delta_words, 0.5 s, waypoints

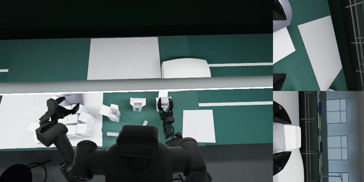R 211 1134 378, -2 0 100, 100 3 2, 60. L -437 1026 334, 31 57 76, 92 1 -38, 105. Camera 1362, 0 93 36, 100 0 0

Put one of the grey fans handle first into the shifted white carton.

R left 1 down 33 tipaway 0 close 15
